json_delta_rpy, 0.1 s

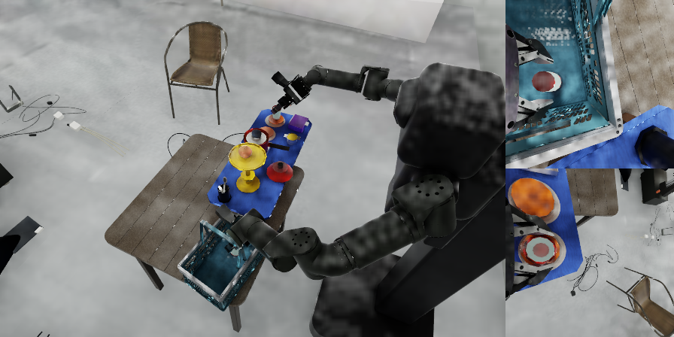R 617 -458 212, 56 -12 -82, -21 -98 0, 48. L 524 249 72, 29 -12 -95, -37 -93 0, 63. Camera 228 750 1192, 26 -60 -75, -92 -39 0

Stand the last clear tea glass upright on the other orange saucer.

{"right": {"position": {"x": 0.0, "y": 0.0, "z": -2.1}, "grip": 0.03}, "left": {"position": {"x": 0.4, "y": 0.3, "z": -1.4}, "grip": 0.54}}
